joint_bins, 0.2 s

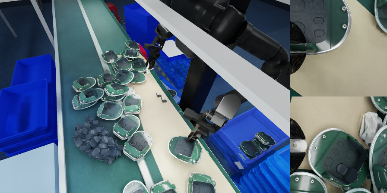R joints 67 -13 -15 -135 -6 37 15, 94 -313 113, 42 10 -90, 21 -98 -1, 23. L joints 57 34 18 -125 -19 32 -45, 140 393 106, 21 -15 -97, -77 -63 -8, 17. Camera 544 676 952, -26 -61 -75, -92 39 0

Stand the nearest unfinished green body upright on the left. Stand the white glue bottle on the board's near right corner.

121 123 134 152 121 112 119 0 116 107 125 117 129 168 133 0
